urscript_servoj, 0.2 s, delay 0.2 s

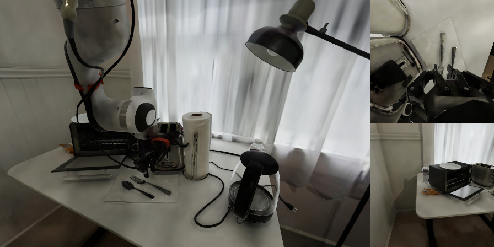R joints -25 17 22 -140 -17 156 -72, 481 -7 68, 0 0 -100, -99 10 0, 39. Camera 53 -305 470, 89 30 -34, 33 -94 2
servoj([-0.4448, 0.3019, 0.3893, -2.4431, -0.2951, 2.7297, -1.2553])
rq_move(143)

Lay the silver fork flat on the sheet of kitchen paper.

servoj([-0.5062, 0.0146, 0.4876, -2.5294, -0.0262, 2.5596, -1.4663])
rq_move(52)
